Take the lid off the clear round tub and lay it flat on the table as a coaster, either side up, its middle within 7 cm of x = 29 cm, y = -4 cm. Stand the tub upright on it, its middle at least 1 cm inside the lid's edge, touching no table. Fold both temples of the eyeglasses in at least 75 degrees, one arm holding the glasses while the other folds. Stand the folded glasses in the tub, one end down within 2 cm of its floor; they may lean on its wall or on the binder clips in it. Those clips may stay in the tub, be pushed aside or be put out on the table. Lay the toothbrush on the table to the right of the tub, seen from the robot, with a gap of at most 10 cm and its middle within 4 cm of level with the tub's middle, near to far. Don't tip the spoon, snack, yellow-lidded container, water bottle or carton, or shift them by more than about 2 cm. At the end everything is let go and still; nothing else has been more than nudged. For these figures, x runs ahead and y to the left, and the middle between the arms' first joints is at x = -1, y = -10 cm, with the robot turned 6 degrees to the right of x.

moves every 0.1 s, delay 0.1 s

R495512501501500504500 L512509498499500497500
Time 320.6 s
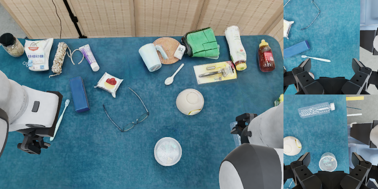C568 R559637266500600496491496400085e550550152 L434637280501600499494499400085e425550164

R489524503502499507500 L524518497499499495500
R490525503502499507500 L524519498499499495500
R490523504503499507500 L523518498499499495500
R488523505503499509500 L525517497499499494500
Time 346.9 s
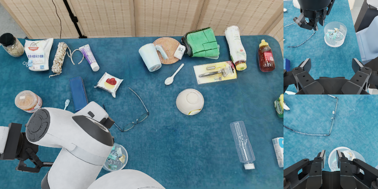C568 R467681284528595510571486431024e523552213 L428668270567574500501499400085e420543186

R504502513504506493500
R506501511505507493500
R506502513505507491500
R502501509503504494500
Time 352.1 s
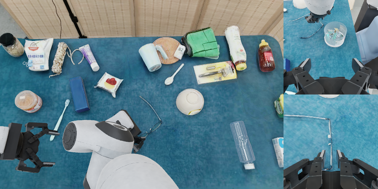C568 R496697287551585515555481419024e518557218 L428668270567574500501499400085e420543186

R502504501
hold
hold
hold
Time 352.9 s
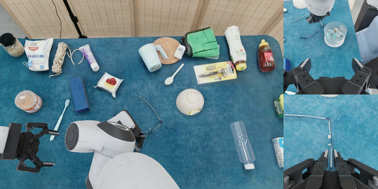C568 R496699287551585515555481419007e518557219 L428668270567574500501499400085e420543186

hold
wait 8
R500489500
R500478500
R500468500
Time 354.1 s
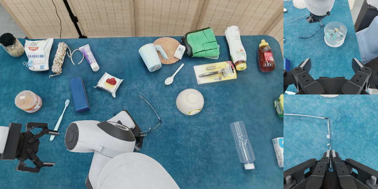C568 R496697287551585515555482419003e518557218 L428668270567574500501499400085e420543186

R501467498
R501482497
R501494498
R500500498
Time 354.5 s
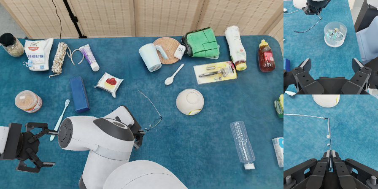C568 R496688287551585516555482419003e523553214 L428668270567574500501499400085e420543186

hold
R499497499
R500497499
R501497499
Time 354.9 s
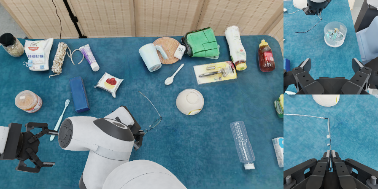C568 R496688287551585515555482419003e523553214 L428668270567574500501499400085e420543186

hold
hold
hold
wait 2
R497495498499502505497 L500500500500500500460
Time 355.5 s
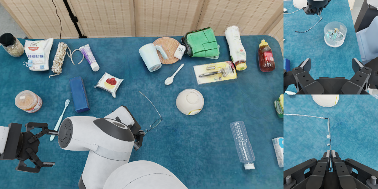C568 R496687287551585515555481419003e524552214 L428668270567574500501499400085e420543186

R495491496497505511497 L500500500500500500460
R494485494496506516497 L500500500500500500460
R494485493496506517497 L500500500500500500460
R492487492497506517497 L500500500500500500460
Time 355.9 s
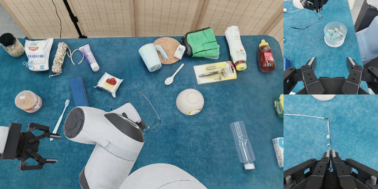C568 R494683285537592508552487415003e530549211 L428668270567574500501499400058e420543186

R492487492496507517497 L500500500500500500460
R492486493496507517497 L500500500500500500460
R492485494496506517497 L500500500500500500466
R492485493497506517497 L500500500500500500476
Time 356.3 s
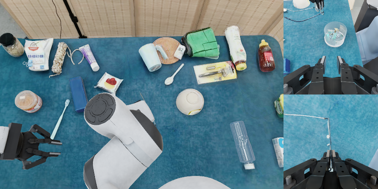C568 R491677282514599500545494411003e539545205 L428668270567574500501499400019e420543186

R492486493496506517497 L500500500500500500485
R493485493496506517497 L500500500500500500495
R492485494496507517497
R492485494497507518497
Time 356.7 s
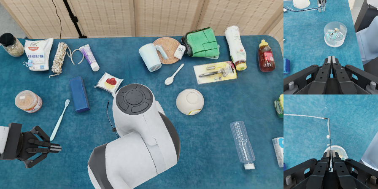C568 R487670279489599494537499407003e546543199 L428668270567574500501499400001e420543186

R492486494497506518497
R492485494497506517497
R492485494496507517497
R491484493496507517497
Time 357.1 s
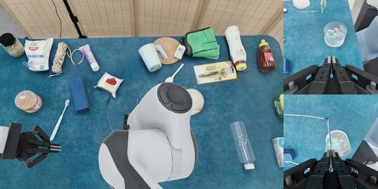C568 R484663277463593491527502404003e553542194 L428668270567574500501499400001e420543186

R492485493497507517497
R492485494497506516497 L514503504500500497499
R493486494497506516497 L529506508500500493499
R496491497498504511497 L527507508500500494499
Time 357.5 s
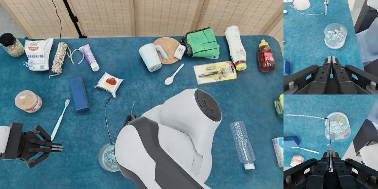C568 R481657274441581491516501401003e558542190 L431669271570572500501499400001e420543188

R497493497498503509497 L524507509500500495499
R494491496498504509497 L526504510501499493499
R495488497498505512497 L535507511500500492499
R496490495498505512497 L534510511500500493499
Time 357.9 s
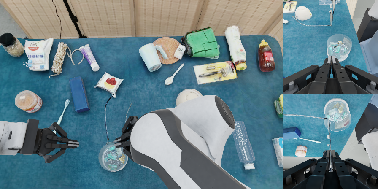C568 R479652273429570493510500401003e562543188 L443671274577564500501499400001e420543197

R496491496498504511497 L530507512501500493499
R496493498498503508497 L526505509501499493499
R496494498498502506497 L520505507500499495499
R497495498499502506497 L516504506500500496499
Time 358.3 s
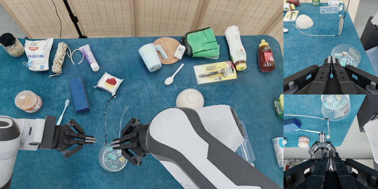C568 R477648271420560495505498400003e565543187 L455674278583556500501500400001e422543208

R498496498499502505497 L514503505500500497499
R499497498499502504497 L511502504500500497499
R499498499499502503497 L509502503
R499498500 L507501503500500498499
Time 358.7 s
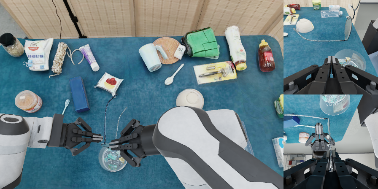C568 R476647271416554496502497400003e567543186 L460675280585553500500499400001e423544214

R500498499500501502497 L507502503
R499498500500501503497 L508502502500499498499
R499499499499501503497 L508502502
R500500499 L506502501500500499499
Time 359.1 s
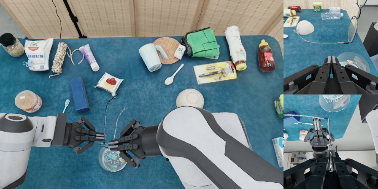C568 R476645270414551497501496400003e568543186 L463676281586551500501499400001e424544216

L503501501
hold
hold
hold
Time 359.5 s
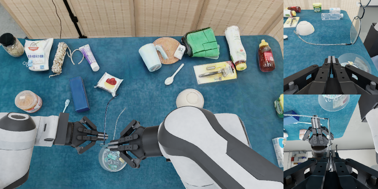C568 R476645270414550497501496400003e568543186 L464676281586550500500499400001e425545218

hold
L513507500
L526514499
L524514499
L516497501
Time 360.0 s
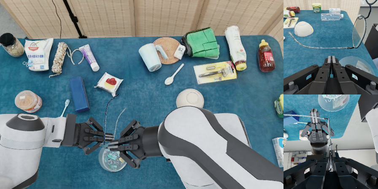C568 R476645270414550497501496400003e568544186 L471679281587550500500499400001e427545219

L510478503
L508465500
L503461497
L499457499
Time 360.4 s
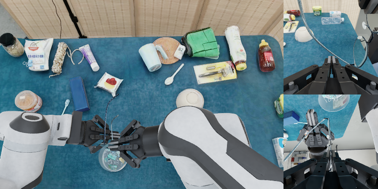C568 R476645270414550497501496400003e568544186 L475670282587550500501500400001e426543211

L498457499
L489461499
L478462500
L474459500
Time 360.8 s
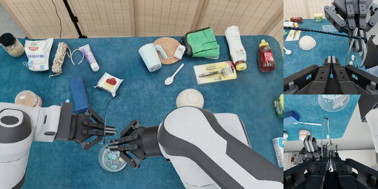C568 R476645270414550497501496400003e568544186 L473653282587550501501500400001e420543192

L478456500
L490451498
L496449497
L513469495
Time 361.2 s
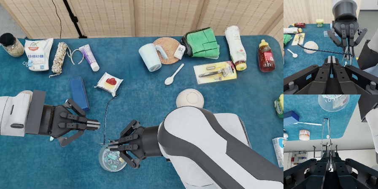C568 R476645270414550497501496400003e568544186 L466633282587549501501500400001e418545178

L525492496
L525521498
L516531501
L505525501
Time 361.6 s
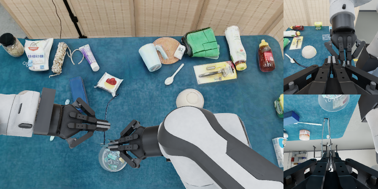C568 R476645270414550497501496400003e568544186 L474632281587550500500499400001e418546174

L503524501
L501527502
L500528501
L500529501
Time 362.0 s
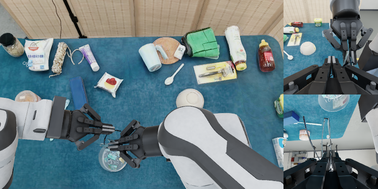C568 R476645270414550497501496400003e568544186 L475644281587550500500499400001e419544182

L500528502
L500527501
L490516503
L481502505
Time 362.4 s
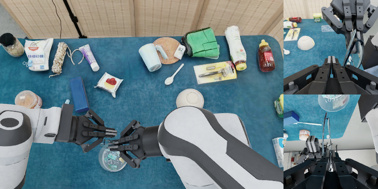C568 R476645270414550497501496400003e568544186 L475655281587550500500499400001e421543192

L482500502
L479491502
L472481505
L475482504
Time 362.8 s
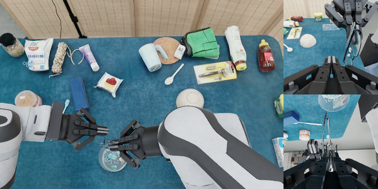C568 R476645270414550497501496400003e568544186 L467653283587550500501500400001e420543193

L491494498
L505504497
L501502501
L498499502
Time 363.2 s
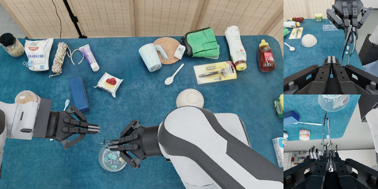C568 R476645270414550497501496400003e568544186 L463650283587550500500499400001e419543190

hold
hold
hold
L489490501500500500525
L478480503500500500525
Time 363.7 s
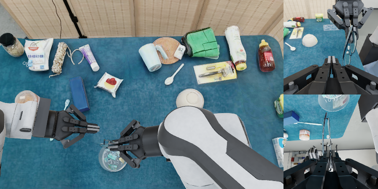C568 R476645270414550497501496400003e568544186 L462650283587550500501499400002e419543190

L476478503500500500522
R498511490501494500497 L475491503497495504513
R497523480503488501497 L474503505493490508500
R497531476502486500497 L476509505494488509500
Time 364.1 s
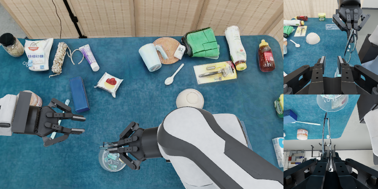C568 R475648267414550493507497400003e566543187 L451644285585553503506496400026e419544185

R498528480502487500497 L484512502494489508500
R497520484502490500497 L492515501495492507500
R499524489502493500497 L488516503494491508500
R500529491502495501497 L483516505493488510500
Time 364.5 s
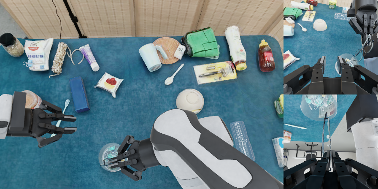C568 R475659259416550480523500403003e559543195 L444649286577563510522489403026e421544182

R500529493502498501497 L481520504493486511500
R500524498503500501497 L484519504493486510500
R500514500503500502497 L483519504492487511500
R502514498503500503497 L482520504492487511500
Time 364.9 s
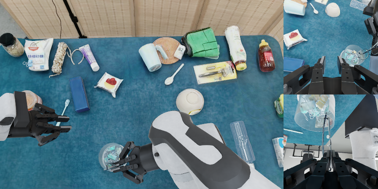C568 R475670256416550479526504404003e550543201 L436657288564575517543484411026e423544182

R503513497504500503497 L482520505492487511500
R504511497504500503497 L482521504493487510500
R504509497504500503497 L482520504492487511500
R505510498504500503497 L482520505492487511500
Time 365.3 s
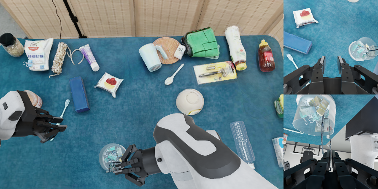C568 R476674255414547482526511404003e547544205 L429665290548586518562482423026e425543186

R505511496505501503497 L482520505492487511500
R506512496505501503497 L482519505492487511500
R506511498 L481519504492487511500
R505509499 L481519505492486511500
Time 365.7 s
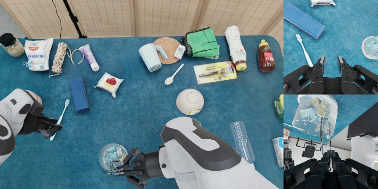C568 R477676254410542486524519405003e545545207 L421673292531594515578484439026e427542194

R504508500500499496497 L481520505492486511500
R504508500500499496497 L482519505493488510500
R504508500500500496497 L489510504496493506500
R505508499500500497497 L491508503496494505500
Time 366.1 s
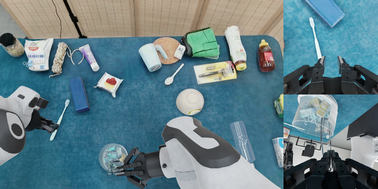C568 R477676254410541485525519405003e544545207 L414681294515598509589490456026e428542204

R505508499500500497497 L491509502496492506500
R505508499500500497497 L490512503495493507500
R505508499500500497497 L492509504497495505500
R505508499500500497497 L493505503498496503500
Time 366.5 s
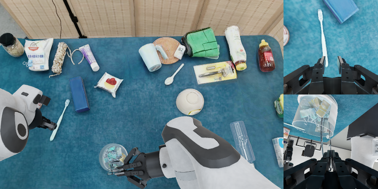C568 R477676254410541485525519405003e544545207 L410685294507600505594495465026e427543210

R505508499500500497497 L494505502498496503500
R504508499500500497497 L495506501498496503500
R504508499500500497497 L496506503498496504500
R504508499500500497497 L495505502498496503500
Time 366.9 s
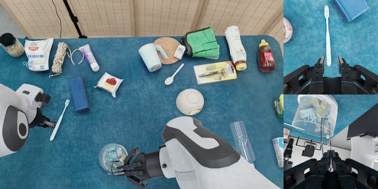C568 R477676254410542485525519405003e544545207 L408687295503600502596498471026e425544213

R504508499500500497497 L496504501498497502500
R504508499500500497497 L498502501
R504508499500500497497
R504508499500500497497
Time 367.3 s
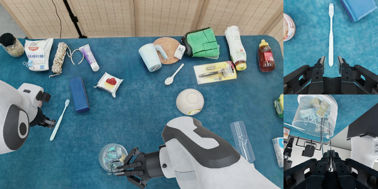C568 R477676254410542485525519405003e544545207 L406688295501600500597499474026e425544215

R504508499
R504508499
R504508499
R504508499
R504508499
R504508499
R504508499
R504508499
R504508499
R504508499
R502503500500500499514
R500499500500500500509
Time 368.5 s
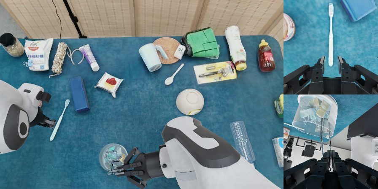C568 R477676254410542485525519405004e544545207 L406688295501600500597499474026e425544215

R501500497503500501507
R501500494507500502500
R508502496505500501500 L501515504
R514501501 L502529508
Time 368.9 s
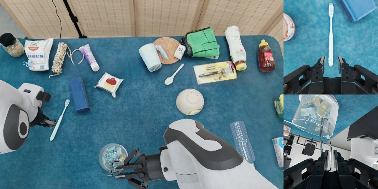C568 R477677252410541487524525406012e545545207 L407689295500600500597499474026e424544216

R512499505 L501529509
R518498505 L500521506
R525499504 L499515503
R536497508 L500519501
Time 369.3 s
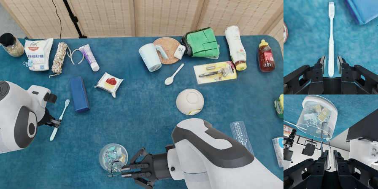C568 R484677254410541488524526406012e547545207 L407699298501600499597499474026e420548227

R536495508498500500500 L500521501
R529495507 L499513502
R528494508497500500500 L499505501
R531493509496500500500
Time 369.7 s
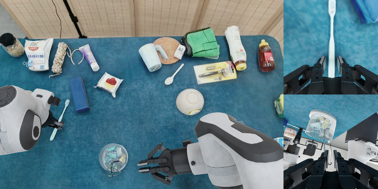C568 R497675258410541488523524406012e552545207 L407705298501600499597499474026e418551233

R535492510496500499500
R534492511496500499500
R532493510496500499500
R533493510496501499500
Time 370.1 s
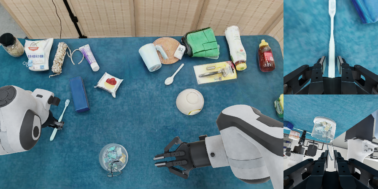C568 R511672262410541487522519404012e555545207 L407705298501600499597499474026e418551233

R534493510495501499500
R533492510495500499500
R533493510495499499500
R533493510496500499500
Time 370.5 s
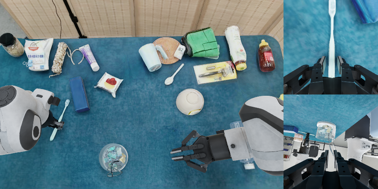C568 R524669267410541486520513403012e557546210 L407705298501600499597499474026e418551233

R534493510496500499500
R534493510495501499500
R533493510495500499500
R530494509496500499500
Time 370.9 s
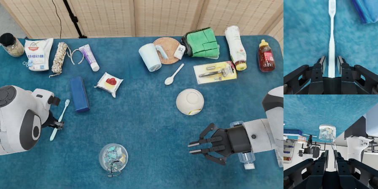C568 R538666271410541486519507402012e557547215 L407705298501600499597499474026e418551233

R527494508496500499500
R521495506497500500500
R517497504
R514498503498500499500
